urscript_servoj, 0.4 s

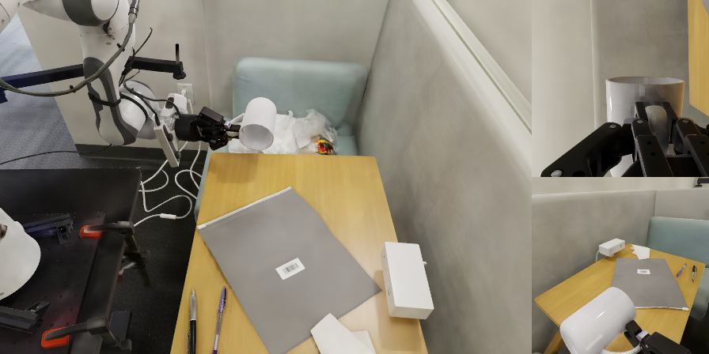R joints 63 67 7 -100 -96 74 80, 417 386 117, 92 -37 13, 15 2 -99, 20. Camera 435 -380 713, 5 70 -71, 100 -8 0
servoj([1.1074, 1.1704, 0.1250, -1.7455, -1.6705, 1.2901, 1.3880])
rq_move(198)

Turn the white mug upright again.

servoj([1.1421, 1.1888, 0.0947, -1.7195, -1.6160, 1.2863, 0.3277])
rq_move(253)
